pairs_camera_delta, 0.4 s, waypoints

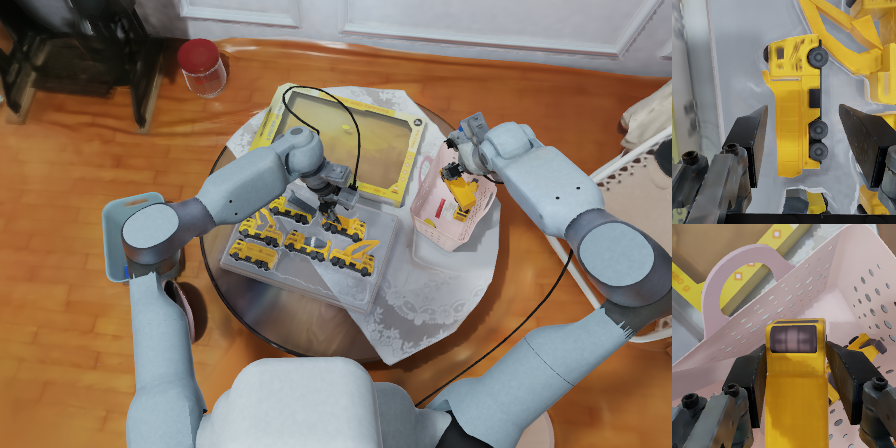R 291 -133 1182, -13 5 99, 89 -44 14, 38. L 19 -21 1240, 31 46 83, -39 86 -33, 47. Camera 1254, 0 -36 -93

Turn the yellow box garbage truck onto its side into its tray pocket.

R: position x=-42 y=+82 z=-56 rotation rx=+4.5 ry=-1.5 rz=-42.7 grip=-14 | L: position x=+4 y=+5 z=-26 rotation rx=+13.0 ry=+4.5 rz=+11.8 grip=+19
